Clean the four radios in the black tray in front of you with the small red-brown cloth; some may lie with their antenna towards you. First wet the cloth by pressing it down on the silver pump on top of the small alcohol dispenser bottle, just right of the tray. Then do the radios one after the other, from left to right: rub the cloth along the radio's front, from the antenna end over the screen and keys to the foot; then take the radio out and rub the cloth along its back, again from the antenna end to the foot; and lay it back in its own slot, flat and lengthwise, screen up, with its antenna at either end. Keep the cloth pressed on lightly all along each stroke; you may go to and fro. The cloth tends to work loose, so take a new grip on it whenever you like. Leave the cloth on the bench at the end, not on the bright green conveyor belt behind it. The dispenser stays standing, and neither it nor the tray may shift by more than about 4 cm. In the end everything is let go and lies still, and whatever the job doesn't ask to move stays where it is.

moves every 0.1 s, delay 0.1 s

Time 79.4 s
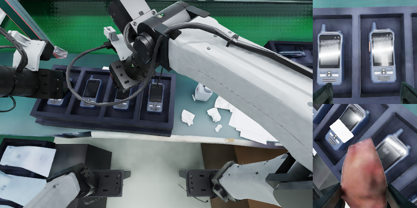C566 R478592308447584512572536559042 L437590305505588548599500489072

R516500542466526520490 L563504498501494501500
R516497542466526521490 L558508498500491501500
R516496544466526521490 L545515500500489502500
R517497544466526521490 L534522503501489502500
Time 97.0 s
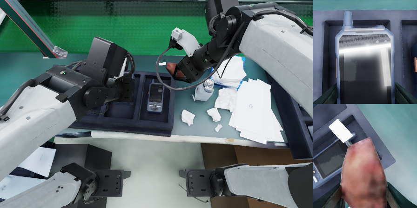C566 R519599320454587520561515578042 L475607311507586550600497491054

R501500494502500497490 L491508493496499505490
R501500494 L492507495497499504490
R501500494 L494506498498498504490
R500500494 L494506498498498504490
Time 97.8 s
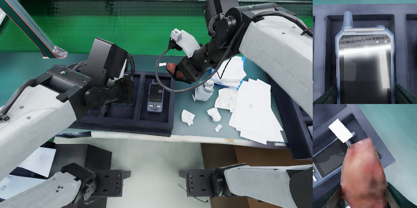C566 R519599320455587520561513578042 L474608309505587548600500491054

R501500496 L496504498
R500500496 L496505498
R500500496 L496505498
R501500496 L496505498
R501500496 L496505498
R501500496 L496505498
R500500496 L496505498
R500500496 L497505498
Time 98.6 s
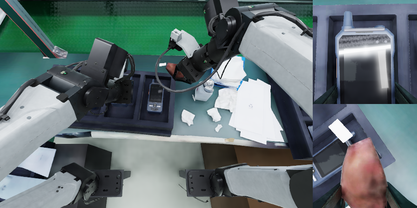C566 R519599320456587520561513578042 L474608310504587549600501492054

R500500497 L498505498
R500501497 L498505497
R500501497 L498505497
L498505497
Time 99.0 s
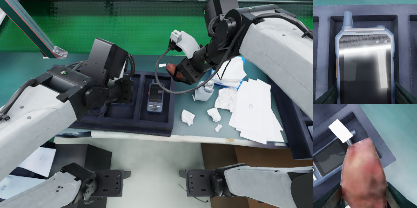C566 R519600319456587521561512579042 L473608310503587549600501492054

L498505497
L498505497
L498505497
L499504498
L499504498
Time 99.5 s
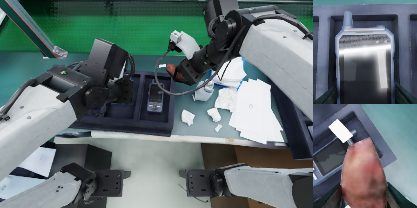C566 R519599319456588521561511579042 L473608309503587549600501492054

L499504498
L499503498
L499503498
L499512497
L498520496
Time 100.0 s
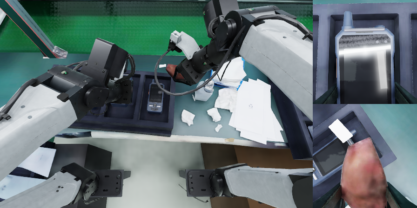C566 R519600319456588521561512578042 L473609309503587548600501492054

L498527495
L498528496
L498525496
L498523496
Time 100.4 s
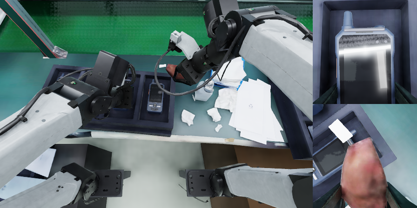C566 R519600319456588521561512578042 L472617308502588548600502492054

L498517497
L498513497
L498509498
L498510497
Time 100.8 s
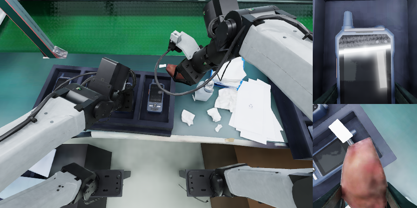C566 R519600319456588521561512578042 L472619308503587548600502492054

L498510497499500500519
L498510497498500500519
L498509497498500500516
L498508497
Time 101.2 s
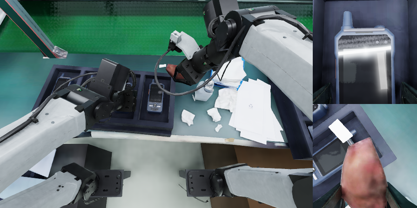C566 R519600319456588521561512578042 L472620308503587549600501492072

L499507497
L499507497
L498486498
L498466500
L500443506
L504429513506500496500
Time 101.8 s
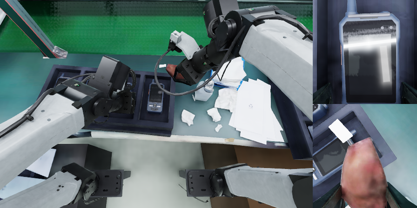C566 R519600319456588521561512578042 L471616305500590543600504491072

L496430506506499496500
L487435500505498497500
R484505503 L474445493505496497500
R467510507 L466453489506496496500
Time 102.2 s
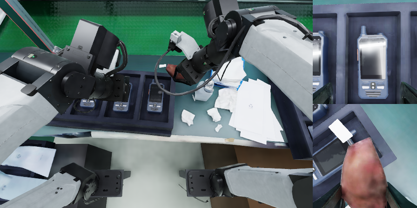C566 R518599319456587522561510579042 L467593305499589546600504494072

R456516507 L464475490505498496500
R456524507495503499490 L467491494504501497500
R465530508494504498490 L482500497501504498500
R473531508495505498490 L495505497499505498500
